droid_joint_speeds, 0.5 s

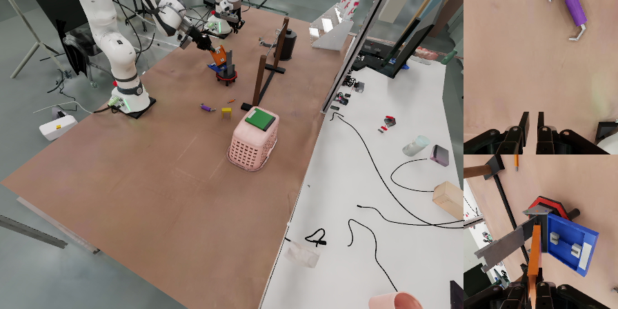R joints 68 0 8 -146 -93 140 -109, 229 -49 182, 73 28 -62, -68 21 -71, 12. L joints -34 -16 -21 -153 6 126 33, 233 276 172, 0 27 -96, -100 0 0, 14. Camera 861 -1149 871, -22 54 -81, 89 44 6

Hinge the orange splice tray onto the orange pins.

[-0.02, 0.03, -0.02, 0.00, -0.07, 0.01, 0.05, 1.00, 0.00, 0.00, 0.00, 0.00, 0.00, 0.00, 0.00, 0.84]
